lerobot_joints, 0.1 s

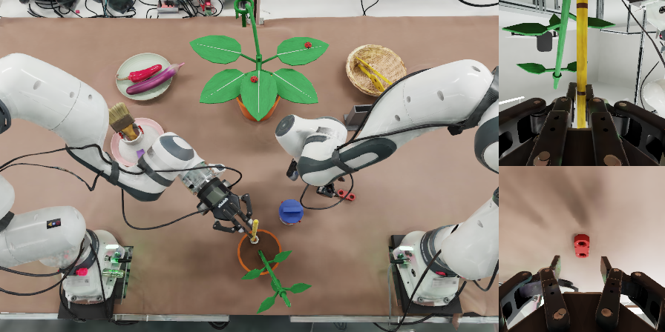R joints 22 22 32 -133 -19 110 4, 209 -273 59, -25 -60 -76, 93 -38 0, 53. L joints 15 25 -72 -148 -87 122 -23, 34 20 236, -71 -70 -11, 71 -71 -1, 9. Camera -84 17 1053, 35 1 -94, 0 -100 -1
{"right_j1.pos": 22.0, "right_j2.pos": 21.8, "right_j3.pos": 32.0, "right_j4.pos": -132.5, "right_j5.pos": -19.3, "right_j6.pos": 110.0, "right_j7.pos": 3.9, "right_grip.pos": 62, "left_j1.pos": 15.0, "left_j2.pos": 24.9, "left_j3.pos": -71.8, "left_j4.pos": -147.9, "left_j5.pos": -86.9, "left_j6.pos": 121.6, "left_j7.pos": -22.6, "left_grip.pos": 11}

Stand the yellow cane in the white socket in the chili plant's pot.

{"right_j1.pos": 22.0, "right_j2.pos": 21.7, "right_j3.pos": 32.0, "right_j4.pos": -132.5, "right_j5.pos": -19.3, "right_j6.pos": 110.0, "right_j7.pos": 3.9, "right_grip.pos": 62, "left_j1.pos": 12.3, "left_j2.pos": 27.7, "left_j3.pos": -68.7, "left_j4.pos": -147.2, "left_j5.pos": -86.5, "left_j6.pos": 122.3, "left_j7.pos": -21.0, "left_grip.pos": 1}
